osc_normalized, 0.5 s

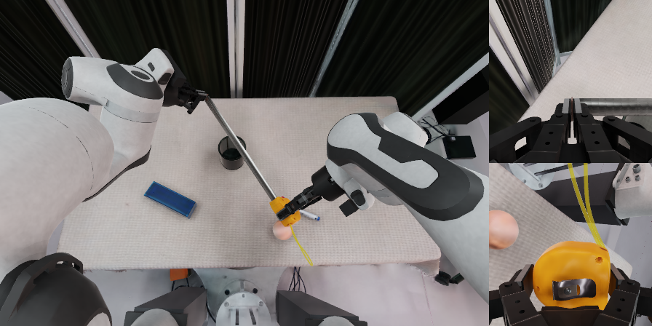R 326 -88 191, -40 59 -70, -39 58 71, 65. L 627 161 235, 43 -56 -71, -81 -58 -3, 3. Camera 199 35 847, 36 -1 -93, 4 -100 3

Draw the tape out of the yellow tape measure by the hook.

[0.139, 0.095, 0.002, 0.000, 0.000, 0.000, 0.43, -0.141, -0.104, -0.011, 0.000, 0.000, 0.000, 0.99]
